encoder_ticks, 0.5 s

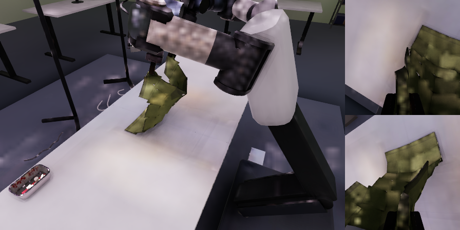R joints -86 -72 47 -120 -88 73 -1, 373 -90 343, 23 38 -90, -26 -87 -43, 12. L joints -123 49 -82 -98 95 101 -13, 368 100 343, 12 31 -94, 42 -88 -24, 12. Camera -84 792 755, 36 -70 -61, -89 -46 0
1067,1225,2582,681,1047,2880,2041,12,652,2601,1115,931,3128,3199,1901,12

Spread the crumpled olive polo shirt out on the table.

1100,1219,2594,647,1046,2867,2059,9,670,2600,1094,887,3147,3177,1864,8
